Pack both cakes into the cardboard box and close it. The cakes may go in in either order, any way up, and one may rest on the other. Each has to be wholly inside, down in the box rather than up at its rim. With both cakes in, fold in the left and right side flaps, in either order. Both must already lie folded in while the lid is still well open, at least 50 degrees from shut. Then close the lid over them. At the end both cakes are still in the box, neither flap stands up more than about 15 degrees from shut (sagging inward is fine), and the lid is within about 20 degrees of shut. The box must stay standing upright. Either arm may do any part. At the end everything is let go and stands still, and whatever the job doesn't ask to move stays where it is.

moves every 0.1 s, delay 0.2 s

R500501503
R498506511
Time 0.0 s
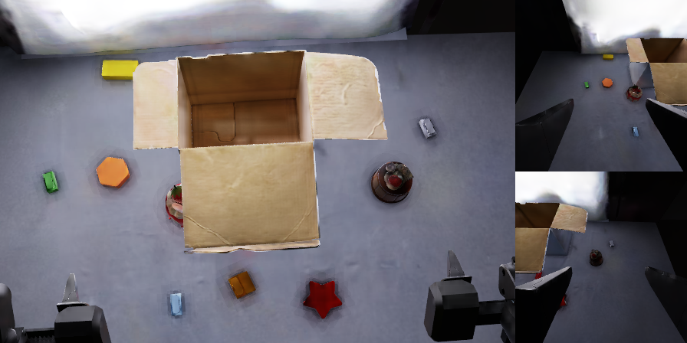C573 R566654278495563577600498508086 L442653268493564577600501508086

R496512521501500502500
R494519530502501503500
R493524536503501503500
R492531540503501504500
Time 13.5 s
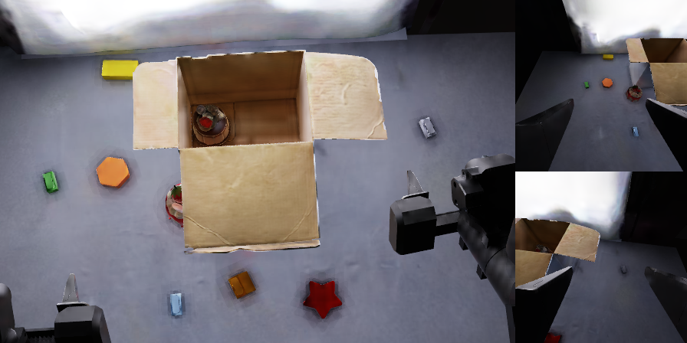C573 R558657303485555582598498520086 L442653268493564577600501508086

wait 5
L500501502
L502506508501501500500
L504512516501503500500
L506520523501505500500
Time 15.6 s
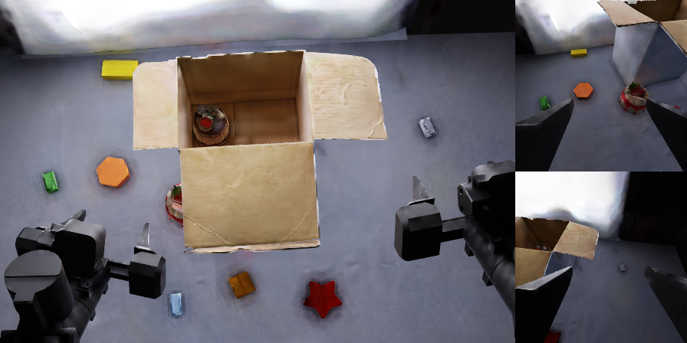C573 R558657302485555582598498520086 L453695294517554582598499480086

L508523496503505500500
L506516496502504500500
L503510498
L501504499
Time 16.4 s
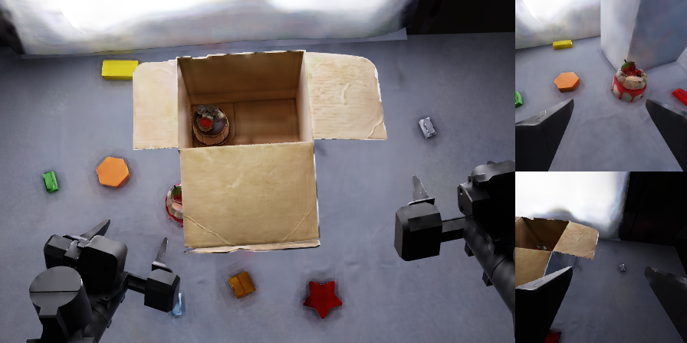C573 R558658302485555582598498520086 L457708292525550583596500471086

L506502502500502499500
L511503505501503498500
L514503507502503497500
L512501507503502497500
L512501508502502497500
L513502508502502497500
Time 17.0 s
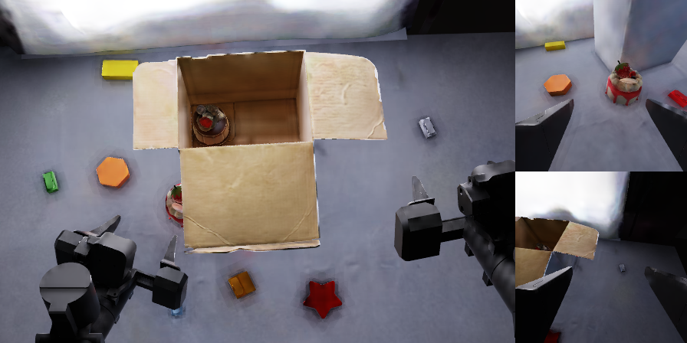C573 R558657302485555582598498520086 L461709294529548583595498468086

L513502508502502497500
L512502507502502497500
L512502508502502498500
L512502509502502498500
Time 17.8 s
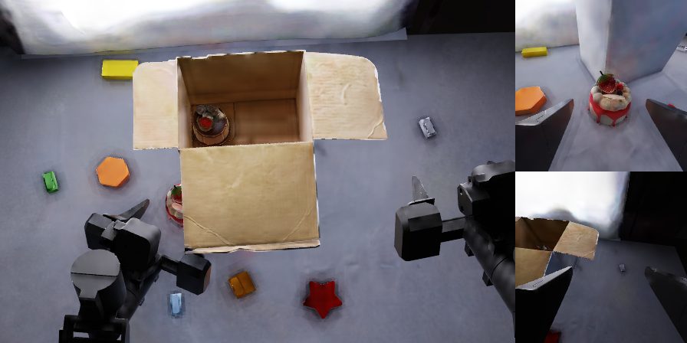C573 R558657302485555582598498520086 L471711300536542583593494463086

L507501514
L506501513
L504500508500500500460
L502500504500500500460
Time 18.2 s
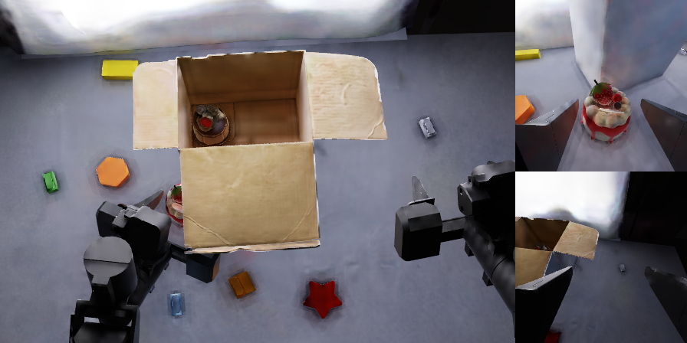C573 R558658302485555582598498520086 L474712305537541583592493462072

L500501501500500500460
L500500501500500500460
L498498495500500500460
L495495490500500500460
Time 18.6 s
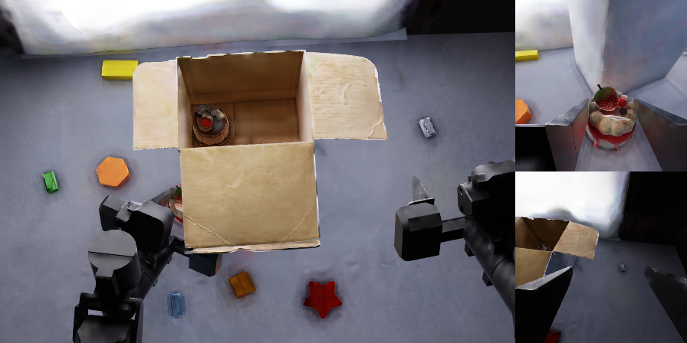C573 R558658302485555582598498520086 L475712306537541583592493462048

L493496487
L494495487500499500490
L495495488
L494494489
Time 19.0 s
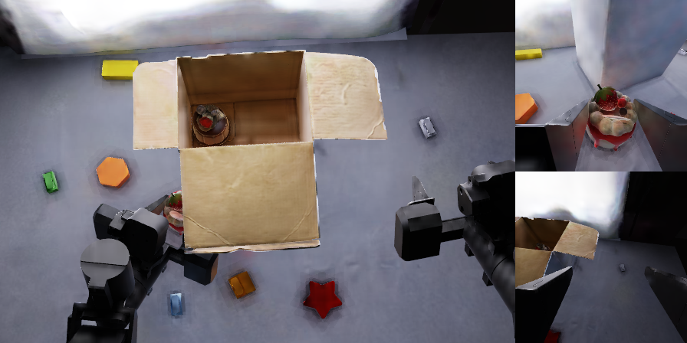C573 R558658302485555582598498520086 L473711302537542583593493463048

L494493491
L493493491500499500490
L495494492
L495495492500499500490
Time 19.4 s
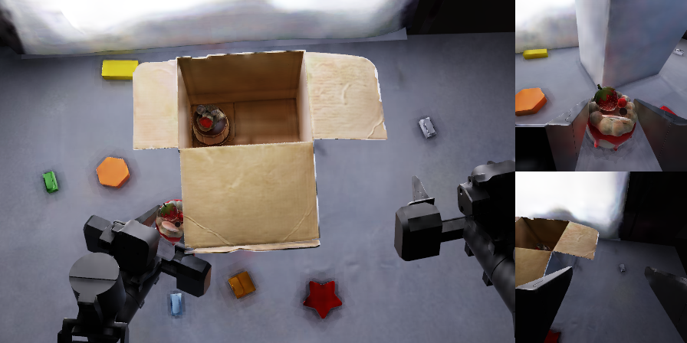C573 R558658302485555582598498520086 L470709298536542584593493464048

L495495493
L497495495
L495493495500498500490
L494491493
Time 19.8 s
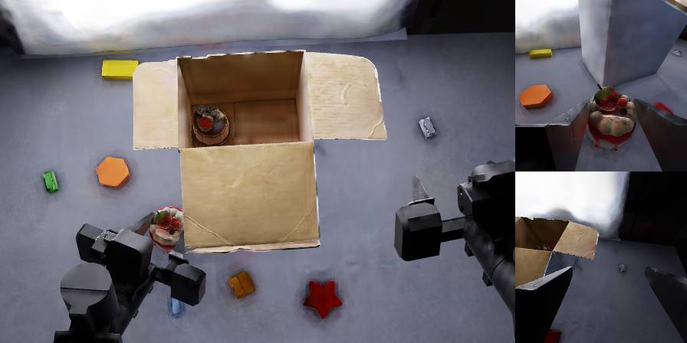C573 R558658302485555582598498520086 L469707295535542584593493465048

L492489493
L492489492501498500490
L493490493
L496495496
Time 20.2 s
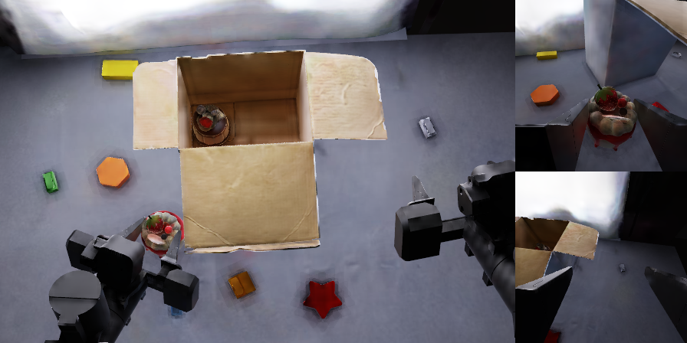C573 R558657302485555582598498520086 L466704293533542585594493467048

L499498499
hold
hold
hold
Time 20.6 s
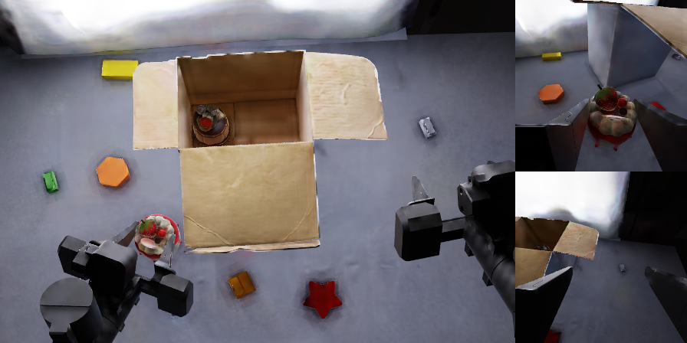C573 R558657302485555582598498520086 L465702291532541585594493468048

hold
L500494503
L500479510502500499490
L500458519504499498490
L500441522505499498469
L500429520506499498491
L500424514506500498500
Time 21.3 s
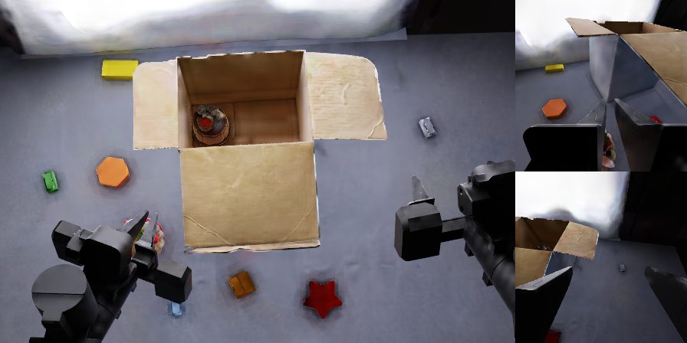C573 R558658302485555582598498520086 L465691296533538587594493468005

L500500500500500500500
L500500500500500500500
hold
L500479504
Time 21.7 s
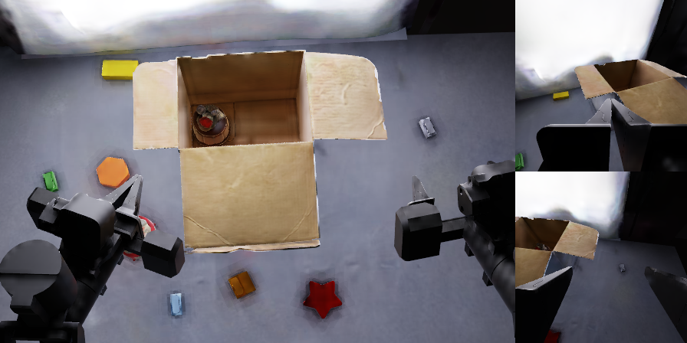C573 R558658302485555582598498520086 L465675301533533589594493468000

L500498500
L500502500
hold
hold
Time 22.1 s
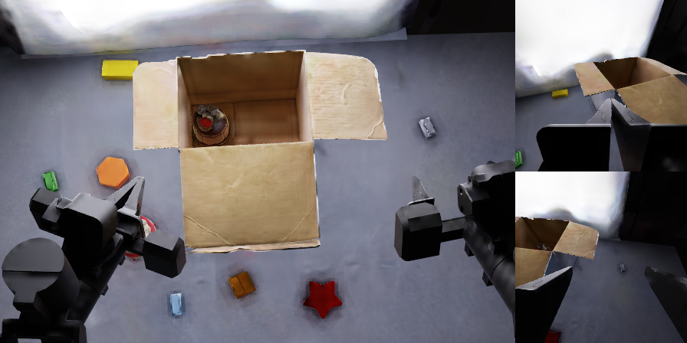C573 R558658302485555582598498520086 L465673301533532589594493468000

hold
L497505497499499501540
L494510494498499502540
L493512493497499502540
L493511493497499502540
L493510494497499502538
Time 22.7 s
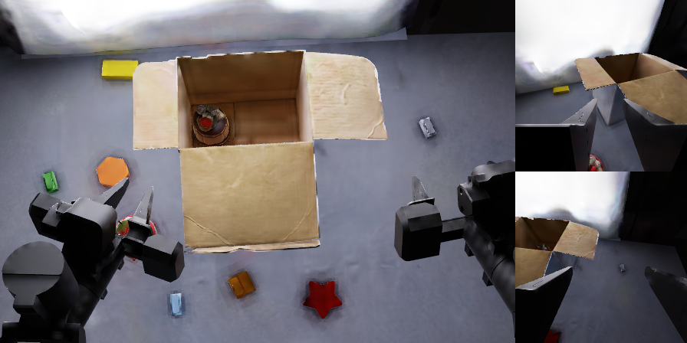C573 R558658302485555582598498520086 L464675300532535588595494469039

L493511493497499502527
L494512493497498502505
L494511493498498501500
L494511494498499501500
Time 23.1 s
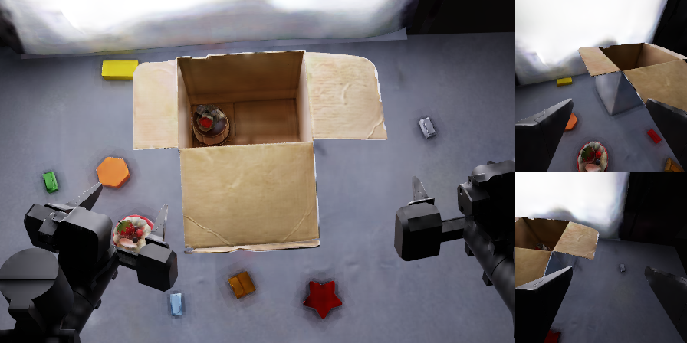C573 R558658302485555582598498520086 L461679297530539587595495470087

L494511494497499502500
L493511494497499502500
L494512494497498502500
L495513494497498502500
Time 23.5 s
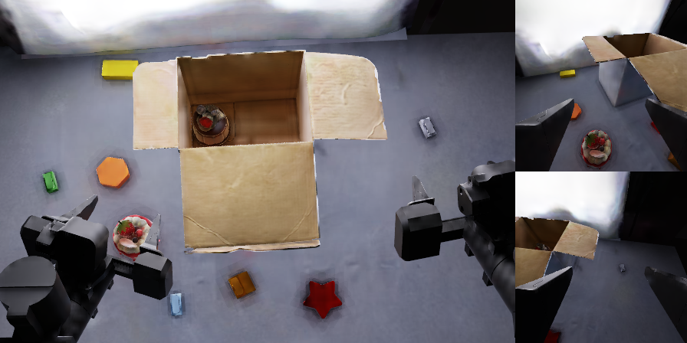C573 R558658302485555582598498520086 L459684295527543586596496472085

L496513495497499502500
L495513496497499502500
L496513496497499502500
L497512497498499502500
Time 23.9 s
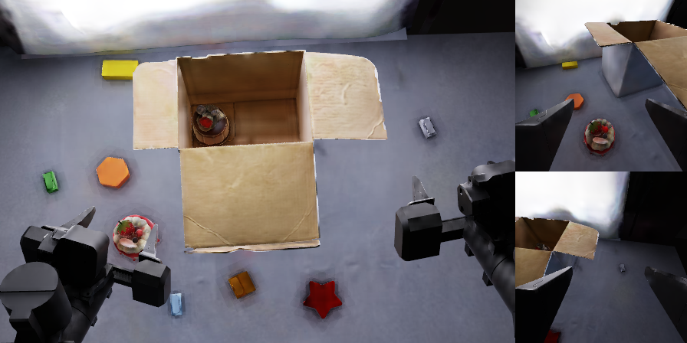C573 R558658302485555582598498520086 L457689292524547585597497474085

L498511498498499501500
L497511498498499501500
L497510498498498501500
L498509498498499501500
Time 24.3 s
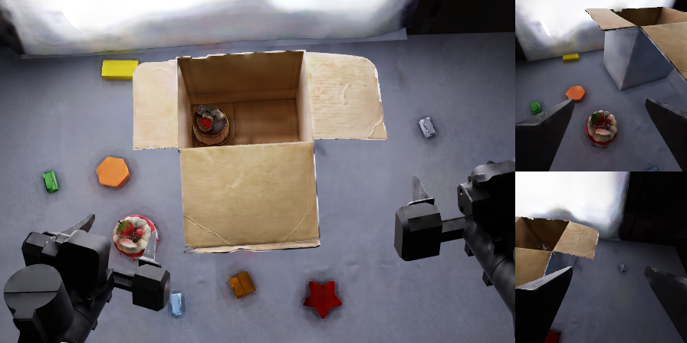C573 R558658302485555582598498520086 L456693291523550584597498475085

L498507499498499501500
L499505499
L499505499
L499506498499499501500
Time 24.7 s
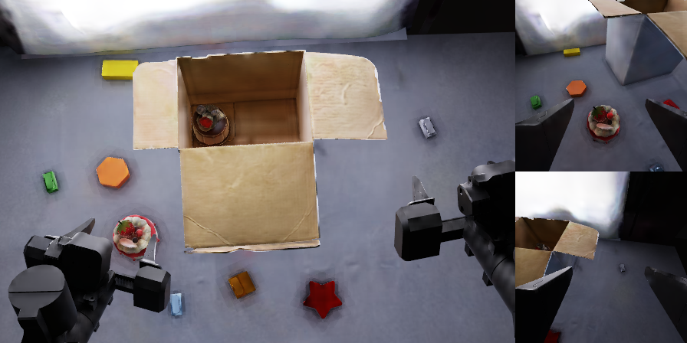C573 R558658302485555582598498520086 L455696290521552583597499476085

L499506499
L498505499499499501500
L498505499
L499504499499500501500
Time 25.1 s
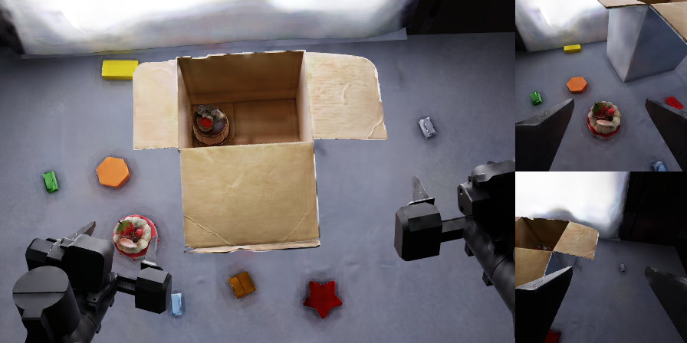C573 R558657302485555582598498520086 L455698290519554582597500477085

L499505499
L499505499499500501500
L499505499
L499505499498499501500
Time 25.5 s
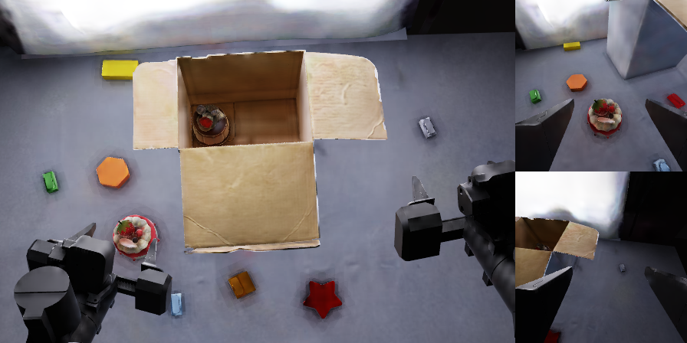C573 R558657302485555582598498520086 L455700289519555582597500477085

L499505499
L498504499
L499503499
hold
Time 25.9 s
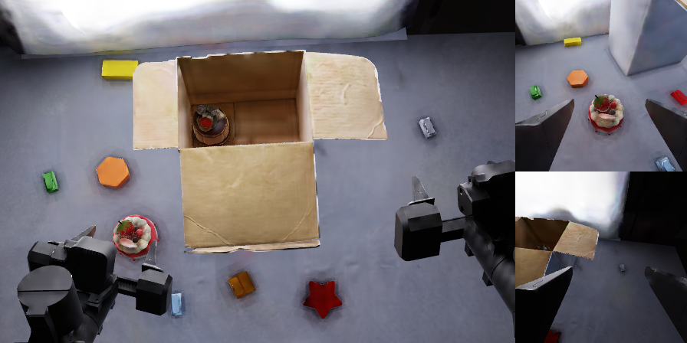C573 R558658302485555582598498520086 L454702289517556581598501478085

hold
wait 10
L500506502500499500485
L501511505500500500485
L501514506500500500495
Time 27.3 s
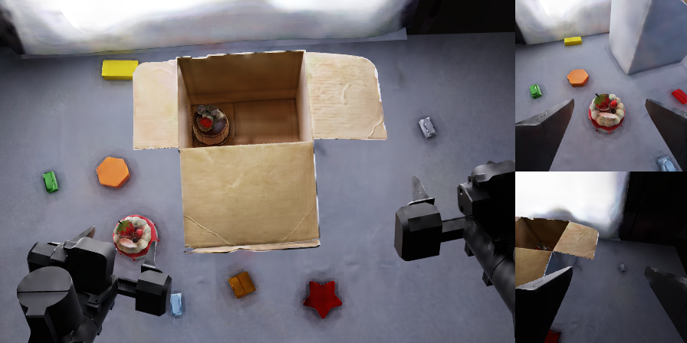C573 R558658302485555582598498520086 L454702289517556581598501478080

L501513505500500500506
L501511505
L501511505
L500511505
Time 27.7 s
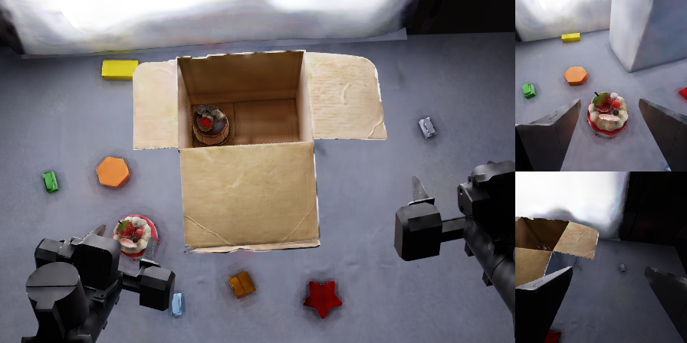C573 R558658302485555582598498520086 L454707291518556581597501478069

L500510505
L501508504
L501505502
L500503501500499500460
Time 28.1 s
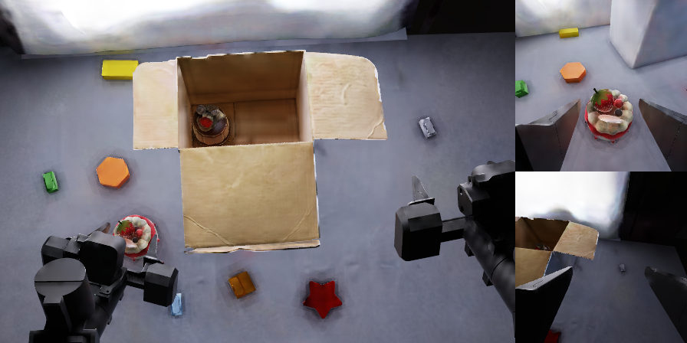C573 R558658302485555582598498520086 L455711293518556581597501478069

L500502501500499500460
L500502500499500500460
L500501500499500500460
L497495501500500500460
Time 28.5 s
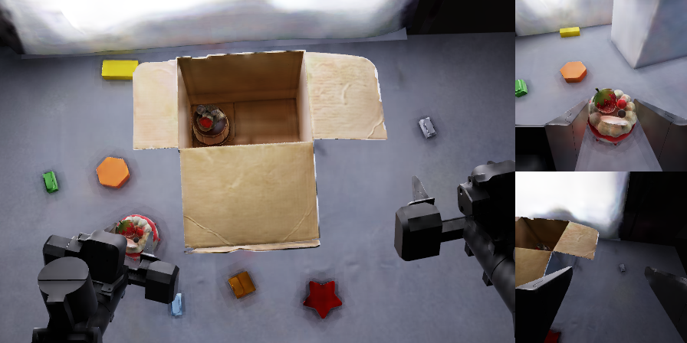C573 R558658302485555582598498520086 L455712294517556581598502479048

L495489502500499500460
L495486502
L494485503500498500490
L494488502
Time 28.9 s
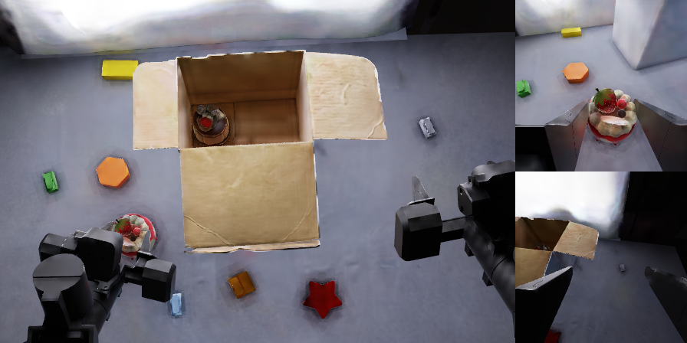C573 R558658302485555582598498520086 L454710294516557581598501479048

L497493502
L499498500
L500500500
hold
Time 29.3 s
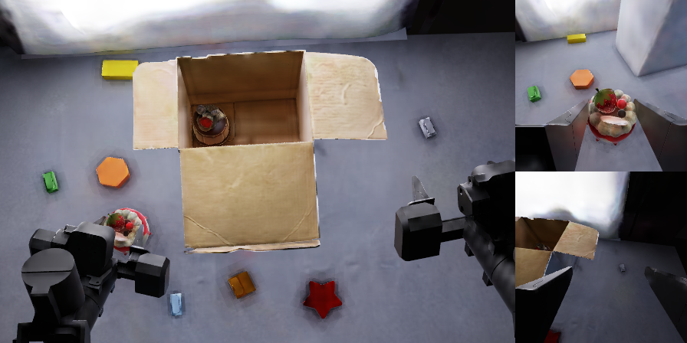C573 R558658302485555582598498520086 L452706295515557581598501481048

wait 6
L501490503501499499490
L505465512503498497490
L510434517505498495490
L513411515506497493490
L514404505507497492490
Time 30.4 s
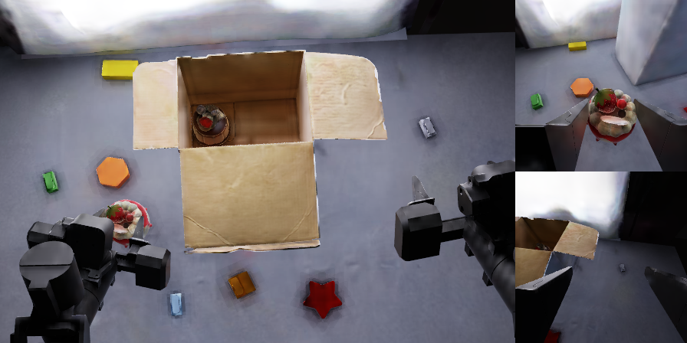C573 R558658302485555582598498520086 L453698298515555582598499482048

L512415496506497493490
L508443493504499496490
L504476496
L500497499
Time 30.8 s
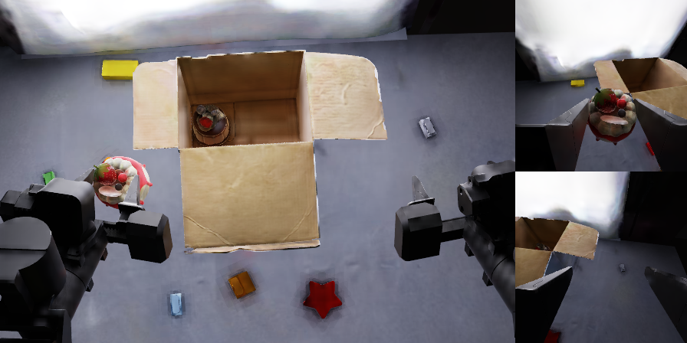C573 R558658302485555582598498520086 L458663301517545588599492485048

hold
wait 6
L502499502
L507500509499500499490
L513498518498501498490
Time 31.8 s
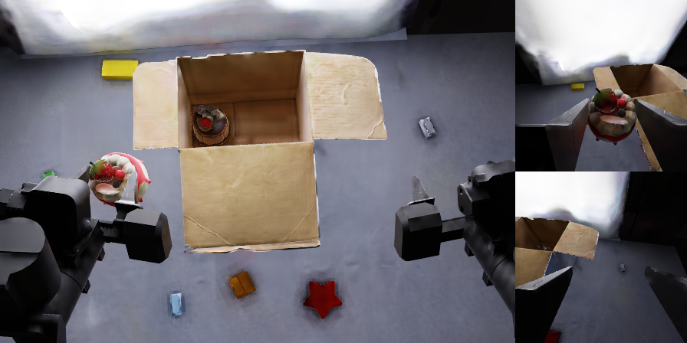C573 R558658302485555582598498520086 L459660300517545588599491486048

L520498526498502498490
L526500532497502498490
L533503536497502498490
L537506538496502497490
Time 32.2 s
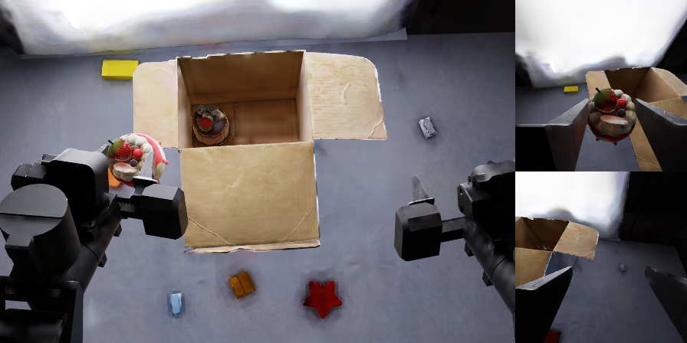C573 R558658302485555582598498520086 L465660308520547586598489484048

L542511538496503497490
L546517536496503498490
L548519532496503498490
L547521528496502498490
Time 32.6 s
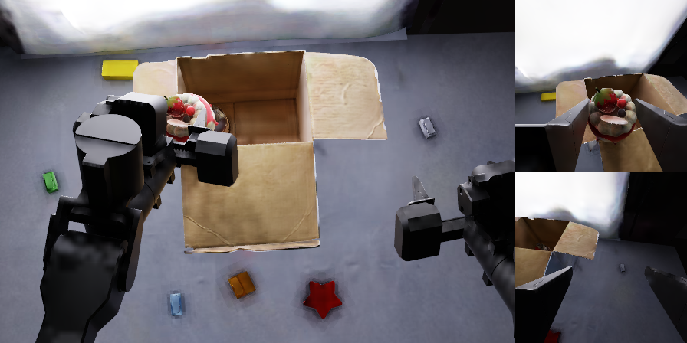C573 R558658302485555582598498520086 L481665323524551583597485481048

L544522523497502498490
L540522517497502498490
L533520512497501499490
L525516508
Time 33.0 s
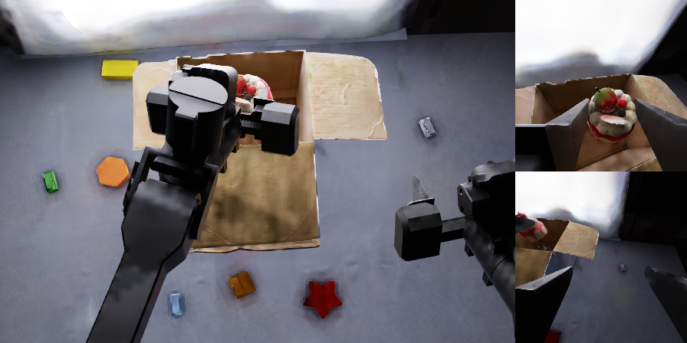C573 R558658302485555582598498520086 L499674334528555579596481478048

L515508505499501500490
L505503502
hold
hold
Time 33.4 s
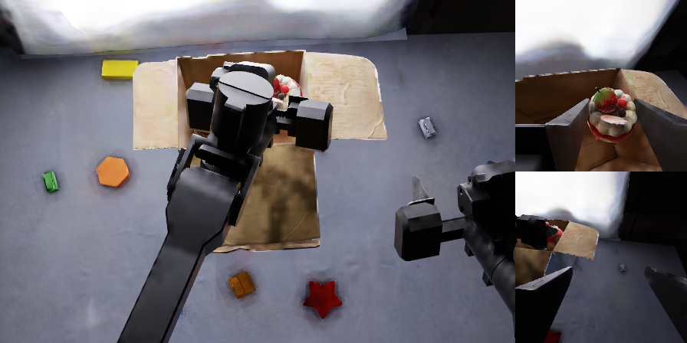C573 R558658302485555582598498520086 L508680336529557577596481478048

hold
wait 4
R498505502501500500500 L500503502500500498490
R496510505502499500500 L500507504499501497490
R495513507503499500500 L500508505499501497490
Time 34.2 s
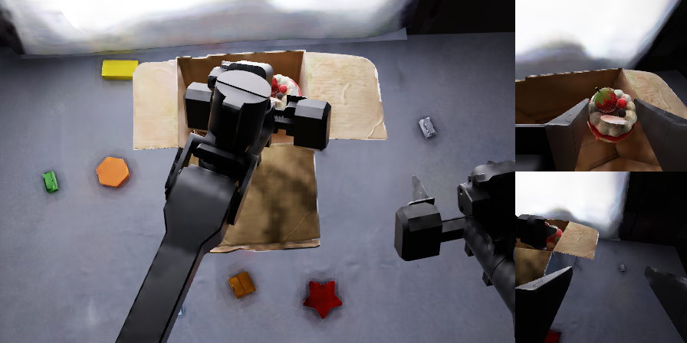C573 R558658302485555582598498520086 L508681337530557577596480478048

R495514508503499501500 L500509505499501497490
R496514507503499501500 L500508504499501497490
R498509504 L500506503
R496510505501499500500 L499506503499500498490
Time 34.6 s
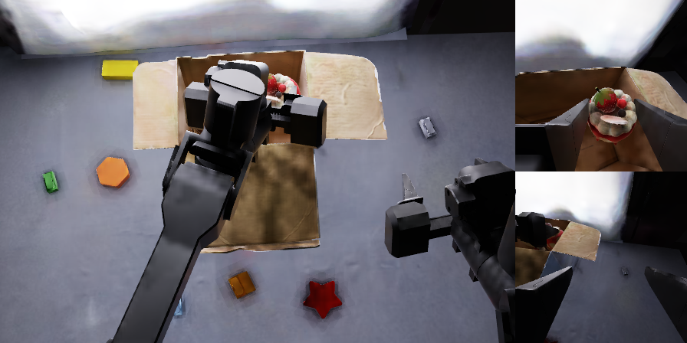C573 R556662304483551584598498521086 L507683338533556576594476477048

R496512506502499500500 L500507504499501497490
R495514507503498501500 L499509505499501497490
R495513507503498501500 L499509505499501497490
R496514507 L499509505498501497490
